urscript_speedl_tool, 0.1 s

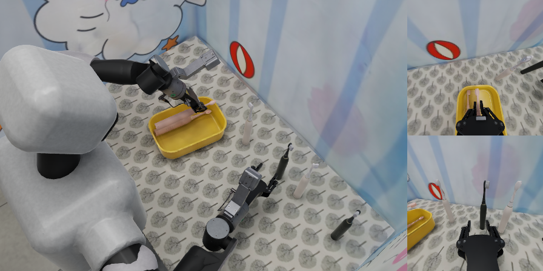R 185 1019 498, 60 21 77, 79 4 -61, 45. L -3 1002 726, 49 85 20, 41 -3 -91, 10. Camera 1118, 0 85 52, 100 0 0

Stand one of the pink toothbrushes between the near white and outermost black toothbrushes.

speedl(in_tool([-0.010, -0.142, -0.047, 0.32, -0.04, 0.15]), a=5) # right
rq_move(88) # right
speedl(in_tool([0.027, 0.074, -0.039, -0.21, 0.50, 0.11]), a=5) # left
rq_move(255) # left
